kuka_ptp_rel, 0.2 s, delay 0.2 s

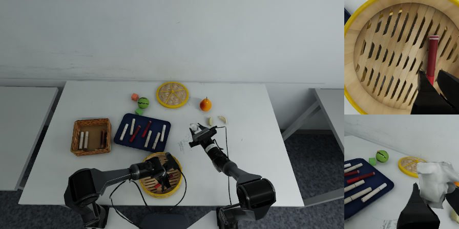R joints 14 87 -28 -16 -42 0, 376 -155 181, 87 44 -24, 48 -86 16, 43. L joints -63 98 -62 4 49 -11, 162 1 77, 10 -11 -99, -81 -58 -2, 24. Camera -103 -31 1045, 54 -1 -84, 1 -100 2

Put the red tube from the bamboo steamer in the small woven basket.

R: GRIP(38.1)
L: PTP_REL {A1 -0.03, A2 0.02, A3 0.00, A4 0.01, A5 -0.03, A6 -0.05}
L: GRIP(23.1)
